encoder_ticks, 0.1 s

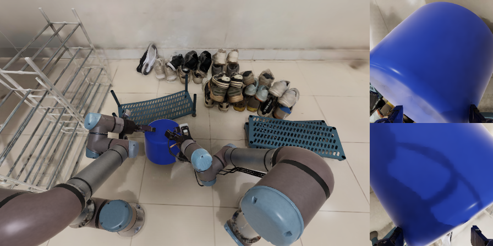R joints 124 -84 142 -204 -96 50, 378 64 198, 76 37 -53, 3 80 60, 88. L joints 78 -98 138 -156 -129 -2, 410 198 195, 22 -69 -69, 39 71 -59, 88. Camera -96 24 1000, 56 -2 -83, -7 -100 -2
3464,1087,3662,-279,951,2618,88,2937,937,3614,268,576,2020,88

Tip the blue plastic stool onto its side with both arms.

3407,1026,3671,-199,1041,2600,88,2906,920,3596,311,595,1963,88
